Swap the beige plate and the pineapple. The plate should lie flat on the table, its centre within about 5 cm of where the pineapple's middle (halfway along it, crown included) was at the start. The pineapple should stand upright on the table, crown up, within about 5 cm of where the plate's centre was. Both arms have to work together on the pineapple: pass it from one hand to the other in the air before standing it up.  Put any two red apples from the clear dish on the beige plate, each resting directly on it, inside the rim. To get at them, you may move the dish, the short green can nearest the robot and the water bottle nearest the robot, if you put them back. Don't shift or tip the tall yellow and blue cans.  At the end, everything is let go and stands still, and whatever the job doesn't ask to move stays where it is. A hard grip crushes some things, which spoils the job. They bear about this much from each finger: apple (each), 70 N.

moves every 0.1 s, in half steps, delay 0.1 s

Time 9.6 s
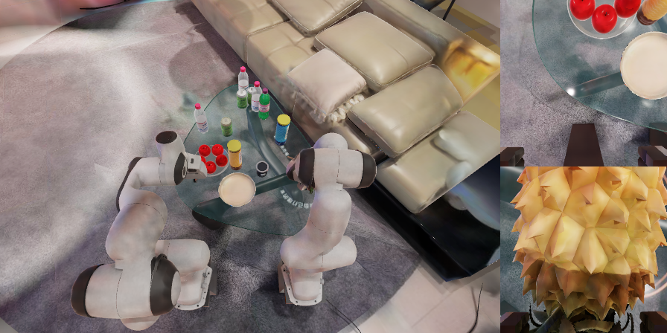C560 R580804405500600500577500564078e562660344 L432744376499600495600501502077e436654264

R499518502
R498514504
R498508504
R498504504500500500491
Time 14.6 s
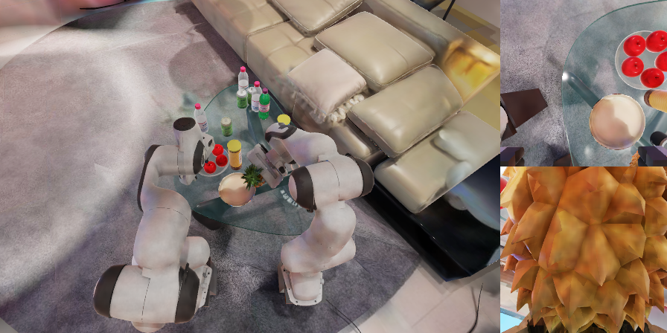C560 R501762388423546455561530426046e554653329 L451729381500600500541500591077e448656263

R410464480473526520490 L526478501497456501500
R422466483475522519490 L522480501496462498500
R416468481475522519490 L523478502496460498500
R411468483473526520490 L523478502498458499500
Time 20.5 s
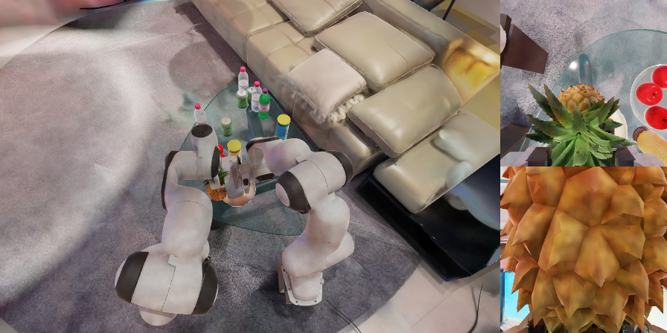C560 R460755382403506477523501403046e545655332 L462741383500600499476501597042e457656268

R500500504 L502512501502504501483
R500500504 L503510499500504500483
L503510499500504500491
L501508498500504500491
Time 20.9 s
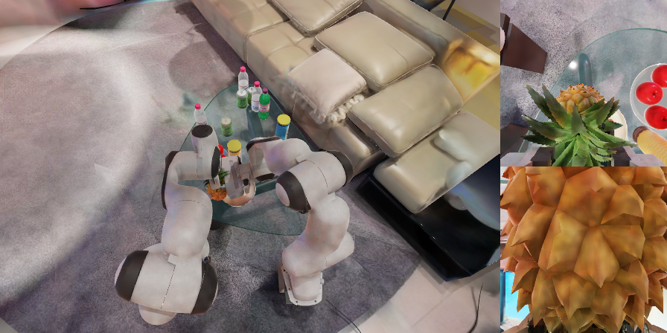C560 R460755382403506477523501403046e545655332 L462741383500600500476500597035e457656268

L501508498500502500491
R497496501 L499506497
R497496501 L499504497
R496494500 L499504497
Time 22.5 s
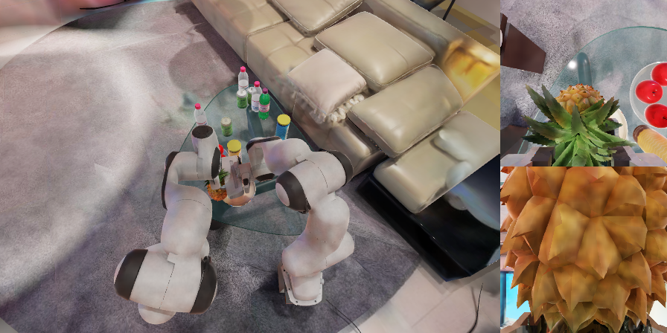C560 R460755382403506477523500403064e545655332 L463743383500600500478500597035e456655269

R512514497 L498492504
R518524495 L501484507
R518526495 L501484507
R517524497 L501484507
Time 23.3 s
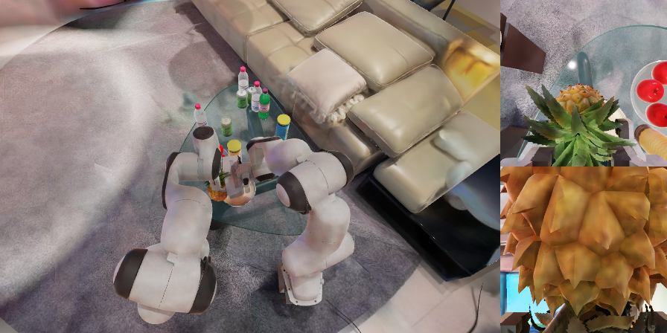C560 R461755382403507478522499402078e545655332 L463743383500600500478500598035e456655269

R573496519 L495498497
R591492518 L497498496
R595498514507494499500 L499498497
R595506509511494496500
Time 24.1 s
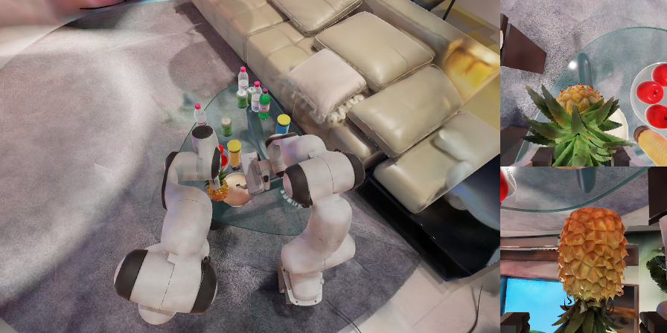C560 R484761388403515478523506403078e551655334 L462742383500600500477500597035e457655268

R555568499528486473500
R544564501527486475500
R541564502530486474491
R541564502534484470491
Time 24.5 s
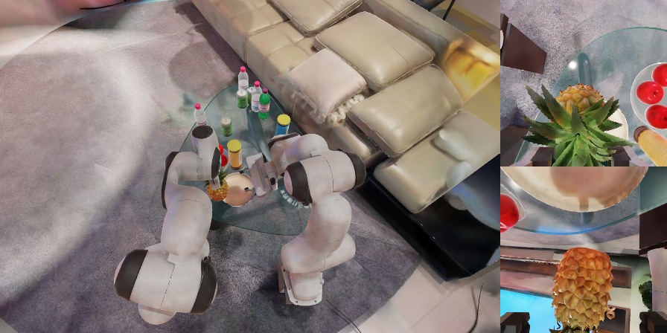C560 R492770389407528477528516405073e552655335 L462742383500600500477500597035e457655268

R539558501539482468483
R534550498540480466483
R522538495543480465483
R515528492543478465486
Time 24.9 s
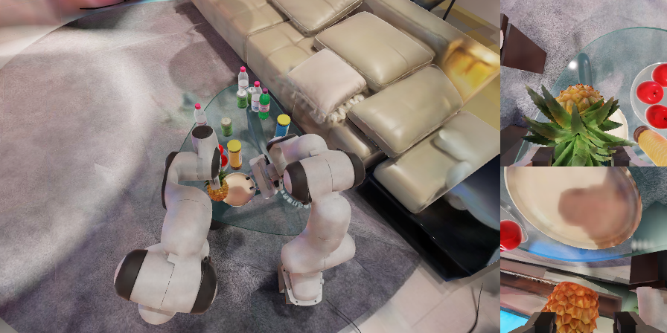C560 R499780390414546478537528411042e551656335 L462742383500600500477500597035e457655268

R510516489543478465483
R508508488545476466500
R511508490546476464505
R514508489546476464500
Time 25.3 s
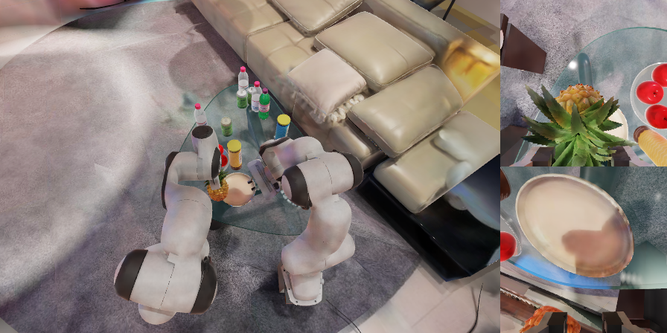C560 R501784389423562481549537421024e550655333 L462742383500600500477500597035e457655268

R518512491545478466500
R519516491545478466500
R523520493545478466500
R522522495544478468500
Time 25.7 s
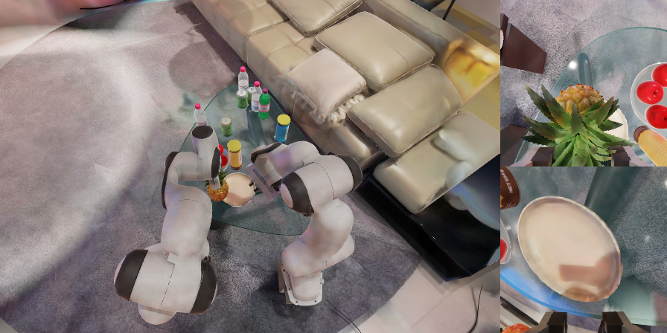C560 R504789389439579490565543438024e548653329 L462742383500600500477500597035e457655268

R520522496541480469500
R519520498538482471500
R513518500531484477500
R511518501525488481500
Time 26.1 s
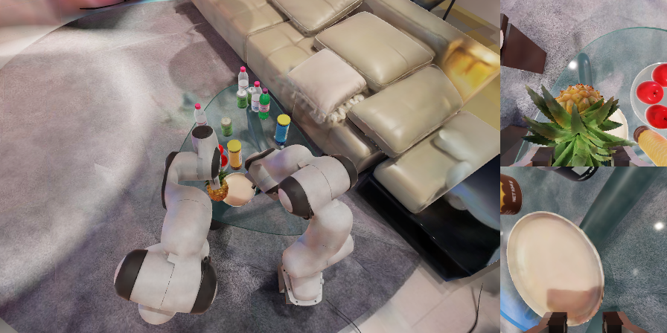C560 R508793388452588501577543453024e546653328 L462742383500600500477500597035e457655268

R507516503519490483500
R506516505519492483500
R505514504516492485500
R502514505516492485500
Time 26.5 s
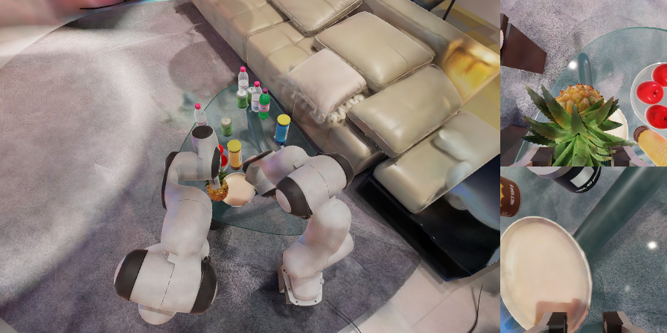C560 R511795388459591508583540462024e544654329 L462742383500600500477500597035e457655268

R499514506515494487500
R496508509511496490500
R490504511508498493500
R487500514506498496500
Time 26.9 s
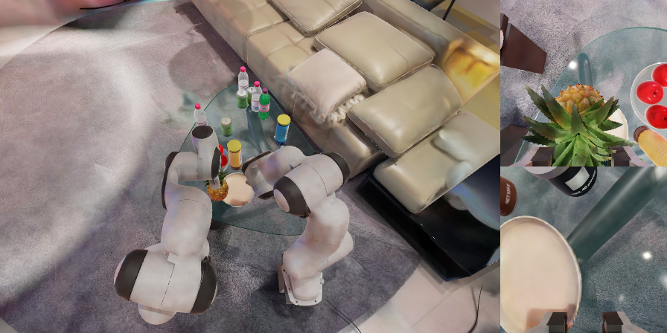C560 R513797387463592511586538467024e543655330 L462742383500600500477500597035e457655268

R487498514
R487498514
R488498512
R489500510
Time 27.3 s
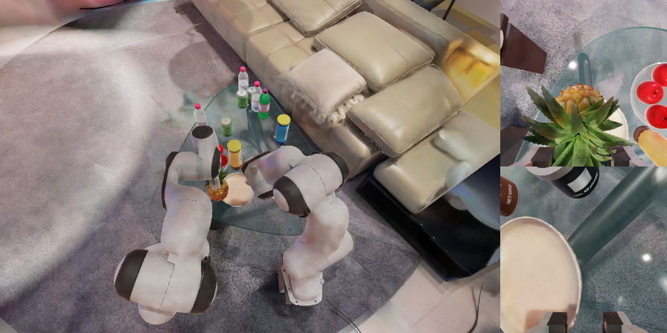C560 R512797387464592512587538468024e542655330 L462742383500600500477500597035e457655268

R491500505
R496502503
hold
hold
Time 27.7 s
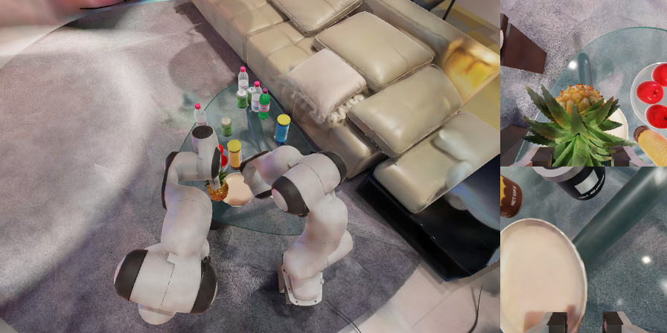C560 R511797388465593513587538468024e541655331 L463742383500600500477500597035e457655268

hold
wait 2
R492520503
R484542506
R484542506
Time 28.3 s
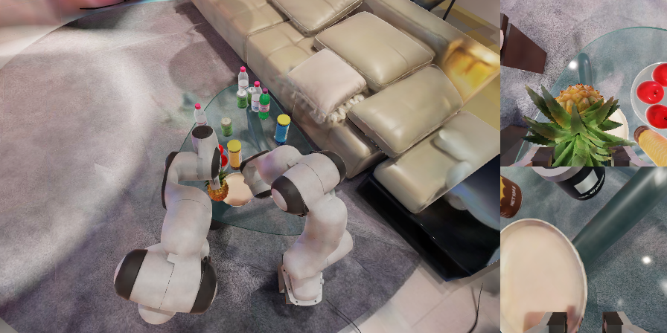C560 R511798388464592514587538468024e541656332 L463742383500600500477500597035e456655269

R479552508
R478552510
R481542509
R482538509
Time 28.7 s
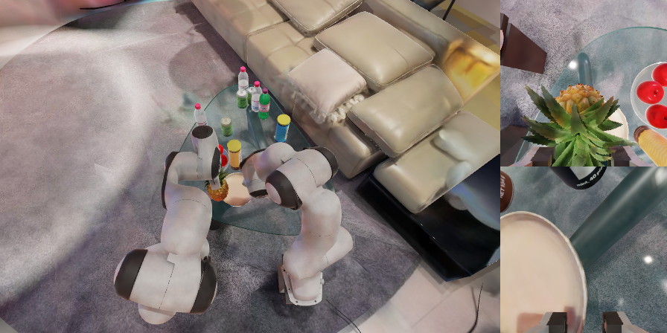C560 R508804389464592513587538468024e537660338 L463742383500600500477500597035e456655269

R487532509
R491522509
R493520510
R493518510
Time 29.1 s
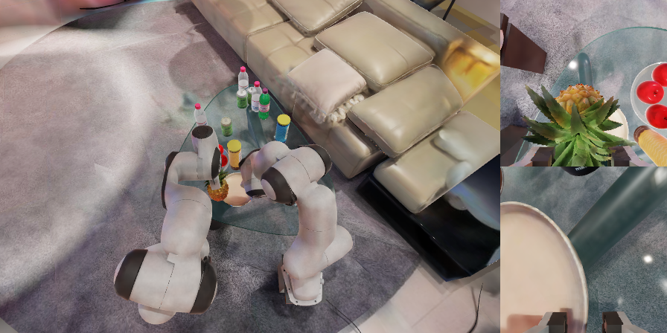C560 R506809389464593513587538468024e535663342 L463742383500600500477500597035e456655269

R493518510
R491518509
R491520509
R491520509
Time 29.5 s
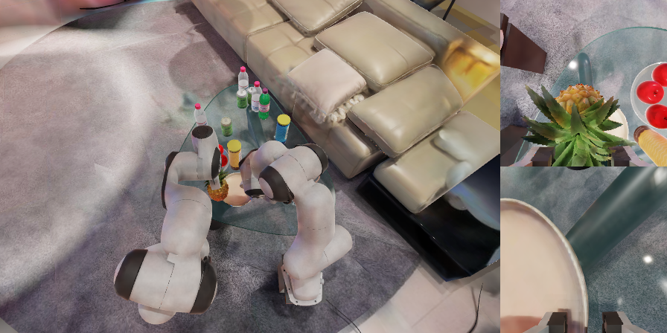C560 R506811389465593513587538468024e533665344 L463742383500600500477500597035e456655269

R494514508
R495508506
R497504507500500500491
R497500507500500500491
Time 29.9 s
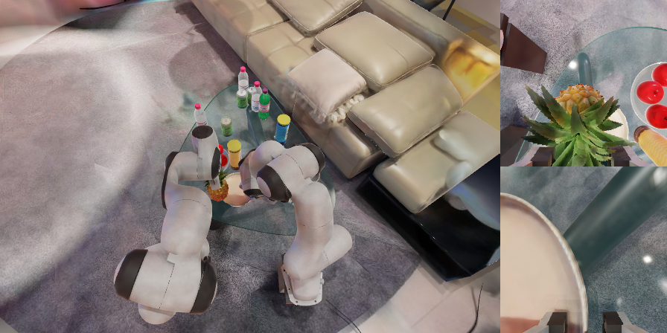C560 R505813390465593513587537468021e532667346 L463742383500600500477500597035e456655269

R497498505500500500488
R499498506500500500491
R500498504500500500494
hold
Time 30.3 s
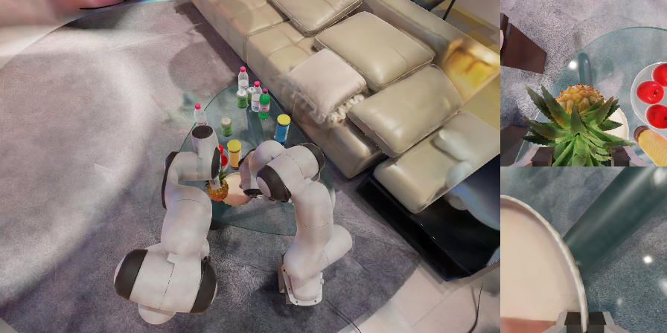C560 R505813390465593513587537468005e532667346 L463742383500600500477500597035e456655269

hold
hold
hold
hold
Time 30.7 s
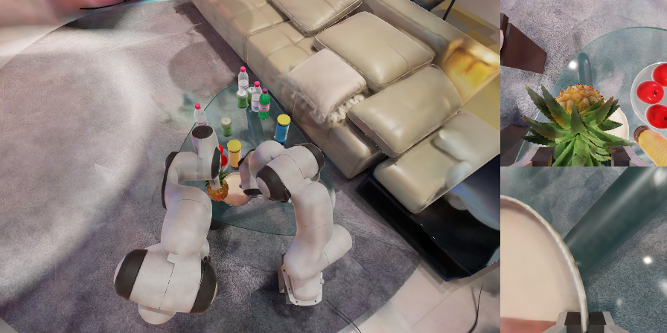C560 R505813390465593513587537468005e531667346 L463742383500600500477500597035e456655269

hold
hold
hold
hold
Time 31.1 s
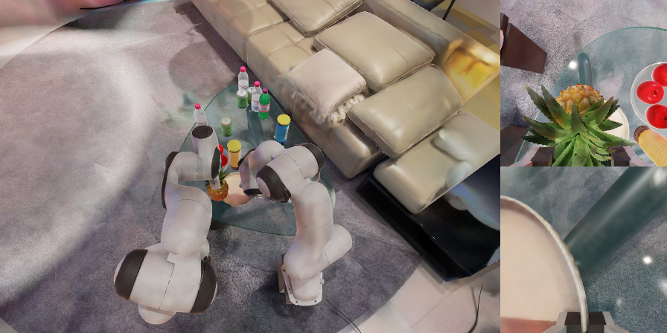C560 R505813391465593513587537468005e531667346 L463742383500600500477500597035e456655269

R498488499503500508496
R496474498505500513496
R503464493507500519496
R509452486510500522496
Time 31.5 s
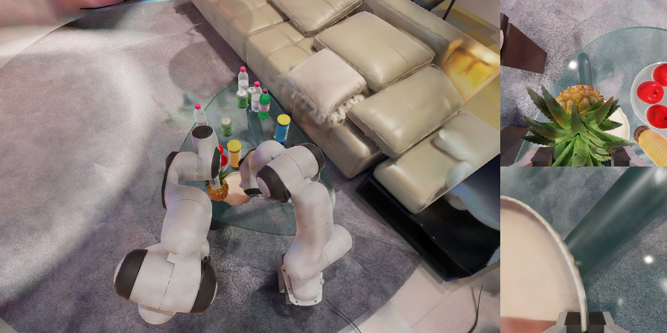C560 R505813391464592513586538468005e532667345 L463742383500600500477500597035e456655269

R524450467510502522496
R540452452510502520496
R556462438510502516496
R565470431509502513496
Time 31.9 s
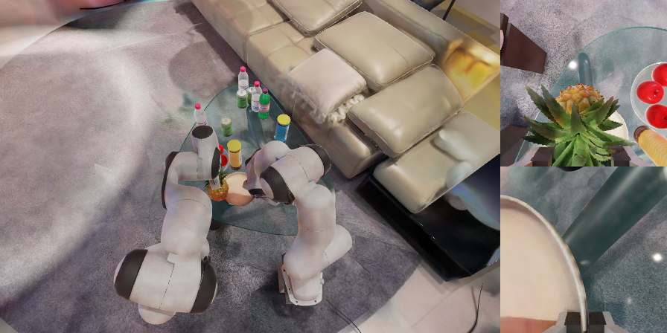C560 R508810387459590515583544467005e535663342 L463742383500600500477500597035e456655269

R571474429509502513496
R551476449510502511496
R556476460510502511496
R564478466511504510496
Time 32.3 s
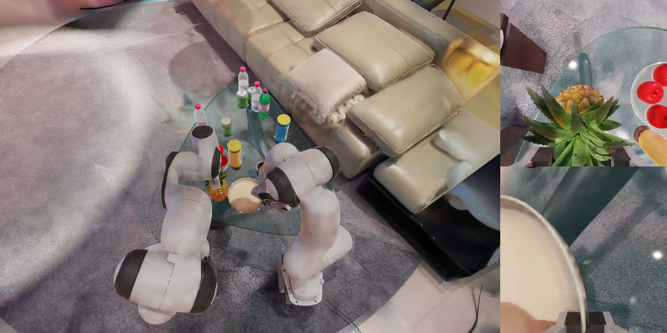C560 R518810378457589515582545465005e539660339 L463742383500600500477500597035e456655269

R577480468509504509496
R561482473509504509496
R566480482509502509496
R572480492509500509496
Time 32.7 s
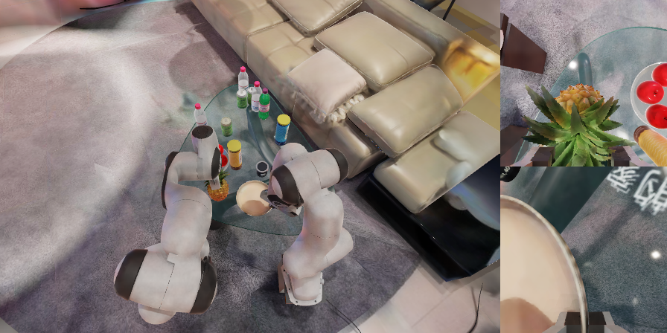C560 R529810373458589517581546463005e544658337 L463742383500600500477500597035e456655269

R583480497509500509496
R566480500509500509496
R566480505509500509496
R568480510510500507496
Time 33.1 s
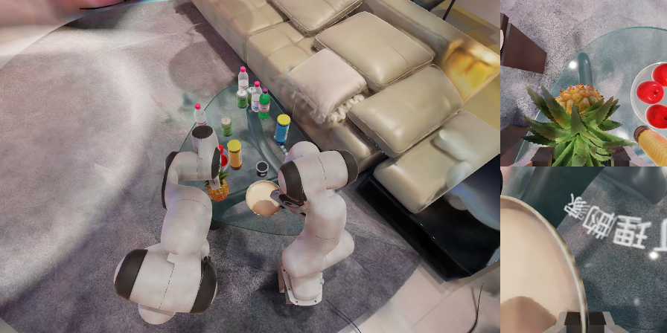C560 R541809373458589518580546461005e549657338 L463742383500600500477500597035e456655269

R577482514510500507496
R559482510509502509496
R561482515509502509496
R564482523507502508496
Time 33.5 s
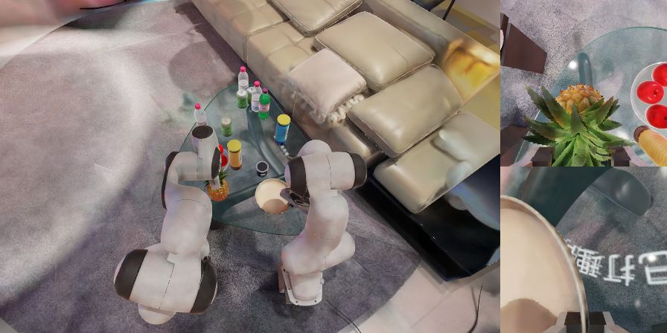C560 R553809375458589519580546461005e554657338 L463742383500600500477500597035e456655269

R571482531507502508496
R554484530507504508496
R556486535507504508496
R559488539505504509496
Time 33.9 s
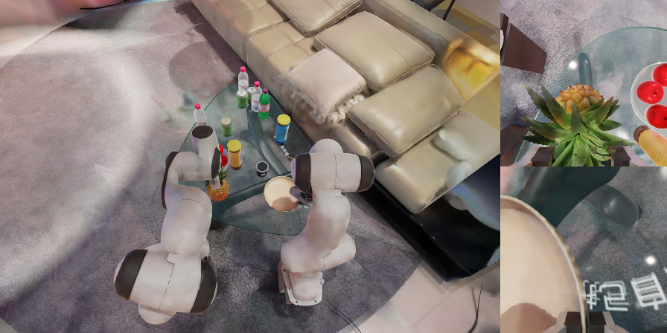C560 R564808379458589520579546461005e558657338 L463742383500600500477500597035e456655269

R569490546505504509496
R556494537503504508496
R558498541503504508496
R561500544503502508496
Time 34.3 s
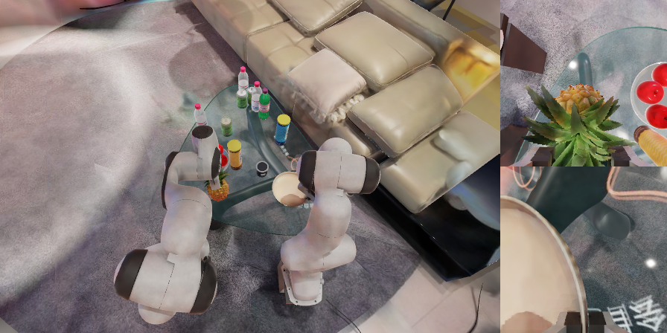C560 R574806384458588522579547460005e562657339 L463742383500600500477500597035e456655269

R568502552503502508496
R553502542504502506496
R557504544502502505496
R558506545500502504496
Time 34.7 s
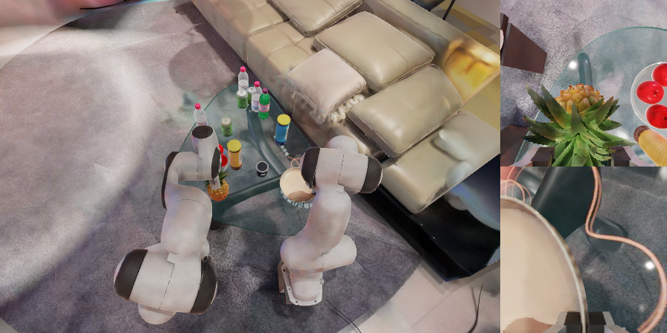C560 R584806390459588523578547459005e565659342 L463742383500600500477500597035e456655269

R544506538501502507496
R541508535502502505496
R537510530500502504496
R532516526497502501496
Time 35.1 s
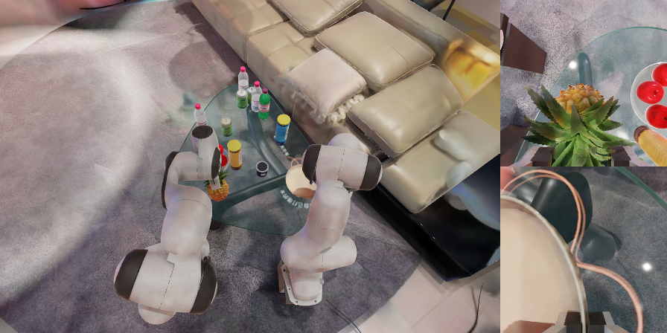C560 R592806395460589522578546458005e566661346 L463742383500600500477500597035e456655269

R528520526496502498496
R518526517497500496496
R510530511496500494496
R506532505495500491496
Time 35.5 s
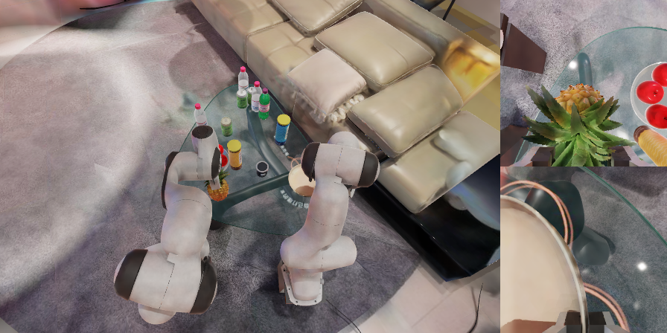C560 R596809398463590521579543457005e567664350 L463742383500600500477500597035e456655269

R500532504494500489496
R497524507497500492496 L519518511
R494514508 L540534523
R496508509 L560550532
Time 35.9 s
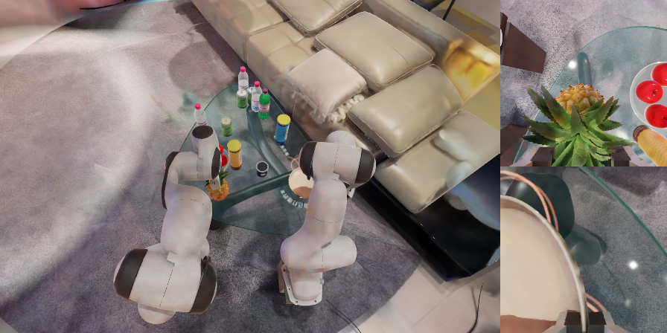C560 R597813397467593517582537456005e566667353 L463743384500600501477499597035e456655270

R497504507 L573560538
R497502507 L577564543
R497502505 L555546534
R497502505 L550544539
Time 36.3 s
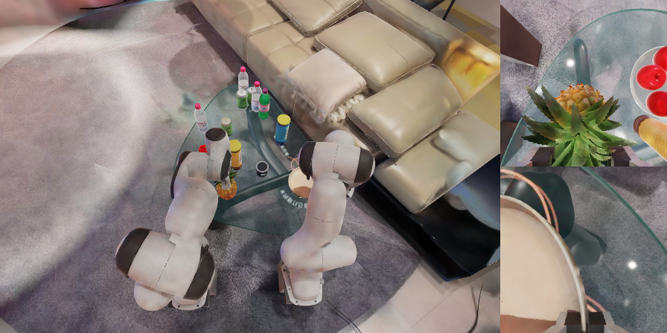C560 R597813398467593517582537456005e565667353 L473750388500600501477499597035e455652279

R496502503 L550546543
R499502502 L554548545
L559550543
L557546540
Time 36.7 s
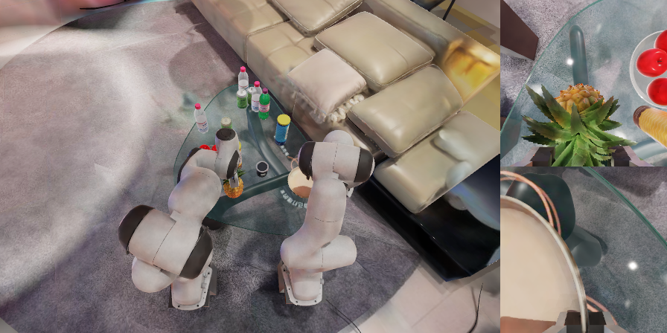C560 R596813398467593518581537455005e565667353 L481757393499600501477499597035e454650291

L545536532
L532532526
L524532520
L514524513
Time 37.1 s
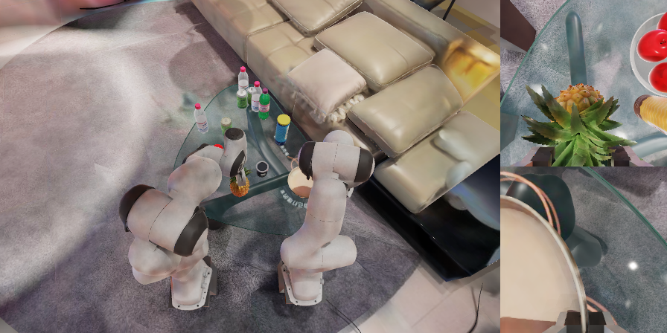C560 R596813398467593518581537455005e565667354 L487762397500600501477499597035e450649303

L509524509
L506522507
L503522504
L501518503
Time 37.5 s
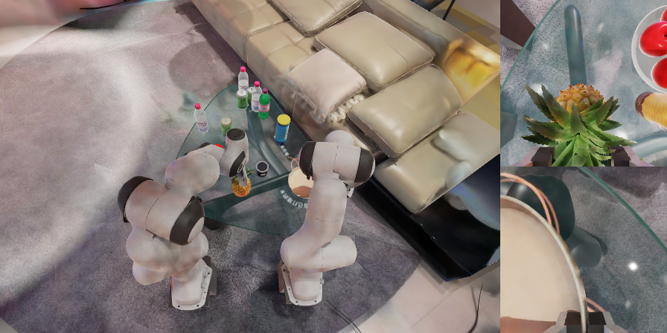C560 R596813398467593518581537456005e566667354 L489766398500600500477500597035e448649308

L502518501
L500518500
L500520500
L498518499
